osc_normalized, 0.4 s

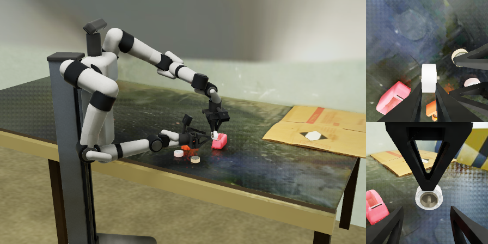R 452 58 128, 88 47 0, 47 -88 1, 53. L 490 76 153, 0 0 -100, -89 -45 0, 16. Camera 552 -1685 830, -11 93 -34, 99 12 0

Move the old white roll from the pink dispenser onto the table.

[0.089, 0.041, -0.011, -0.007, -0.001, 0.003, -0.20, -0.002, 0.000, -0.003, 0.001, 0.003, 0.008, 1.00]
